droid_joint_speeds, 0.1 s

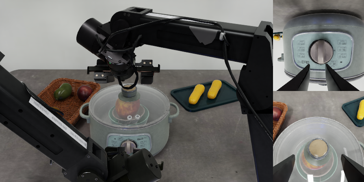R joints 59 107 109 -66 39 55, 318 6 239, 71 -7 -70, -9 -100 2, 67. L joints -84 95 42 -3 -66 127, 191 2 108, 93 -13 -34, 14 99 1, 19. Camera -331 -7 581, 86 -2 -50, -2 -100 0

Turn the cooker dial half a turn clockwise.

[0.00, 0.00, 0.00, 0.00, 0.00, 0.00, 0.22, -0.05, 0.01, 0.18, -0.46, 0.04, -0.28, 0.77]
